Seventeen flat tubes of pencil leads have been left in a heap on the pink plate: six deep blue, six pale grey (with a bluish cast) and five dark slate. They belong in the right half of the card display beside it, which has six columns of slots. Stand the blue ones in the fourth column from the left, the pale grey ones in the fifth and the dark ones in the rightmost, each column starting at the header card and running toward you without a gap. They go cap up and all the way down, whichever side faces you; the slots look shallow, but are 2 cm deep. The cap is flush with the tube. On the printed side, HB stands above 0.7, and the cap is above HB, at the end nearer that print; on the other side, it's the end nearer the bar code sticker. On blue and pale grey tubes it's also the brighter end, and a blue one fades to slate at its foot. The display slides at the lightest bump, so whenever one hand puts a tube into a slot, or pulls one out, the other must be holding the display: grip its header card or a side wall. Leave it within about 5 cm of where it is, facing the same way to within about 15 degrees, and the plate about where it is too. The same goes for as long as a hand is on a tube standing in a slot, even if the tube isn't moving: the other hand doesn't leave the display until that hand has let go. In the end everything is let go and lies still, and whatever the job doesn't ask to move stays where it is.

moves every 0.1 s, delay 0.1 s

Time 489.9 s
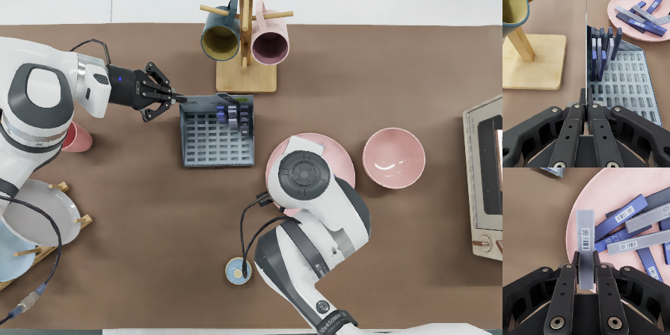C583 R515696260500600498593500537018e579586171 L459682313577564502502500400003e395601199

R461500483500517500490 L497504499
R459505484500519499490 L497504499
R464507489500517499490 L497504499
R459510490500517499490 L497504499
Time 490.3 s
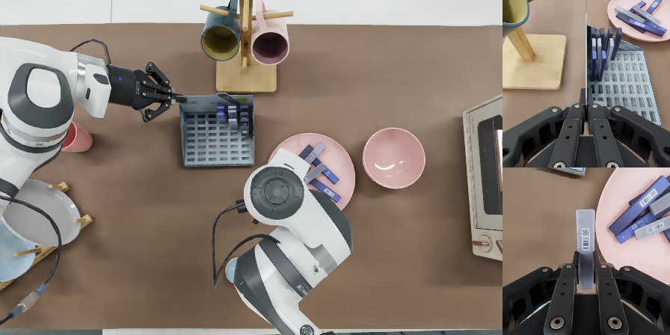C583 R505693255499600499598501520018e577586169 L459682313577564502502500400003e395601199

R456513491500519499490 L497504499
R463513493500516499490 L497504499
R465518494500514499490 L497504499
R467523494500513499490 L497504499
